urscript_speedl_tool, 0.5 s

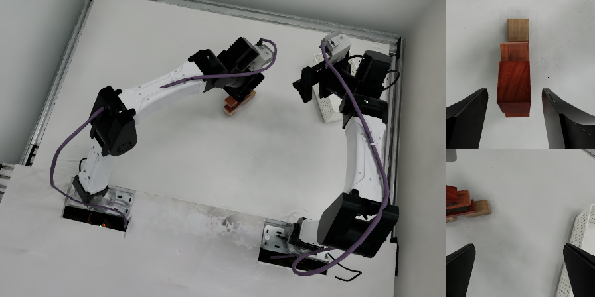R 236 764 414, -47 48 74, 85 1 53, 86. L 52 872 429, 40 84 36, 67 0 -74, 51. Camera 998, 0 96 27, 100 0 0

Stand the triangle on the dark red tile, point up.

speedl(in_tool([0.000, 0.000, 0.000, 0.00, 0.00, 0.00]), a=5) # right
rq_move(0) # right
speedl(in_tool([0.006, 0.000, -0.048, 0.00, 0.00, 0.00]), a=5) # left
rq_move(103) # left
